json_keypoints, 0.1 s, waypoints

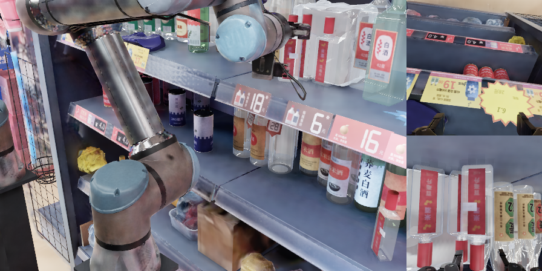R 401 -415 775, 95 29 -9, -29 96 0, 44. L 368 361 730, 50 -2 -87, 0 100 -3, 88. Camera -454 -932 947, 68 61 -40, 67 -75 0
{"right": {"points": [287.1, -449.3, 785.9, 410.8, -445.5, 775.2, 392.2, -384.0, 775.4]}, "left": {"points": [307.7, 364.0, 833.5, 367.6, 415.0, 728.1, 367.7, 307.4, 731.1]}}

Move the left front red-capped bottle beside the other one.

{"right": {"points": [300.9, -451.6, 785.3, 424.3, -442.5, 774.6, 403.1, -381.8, 774.8]}}
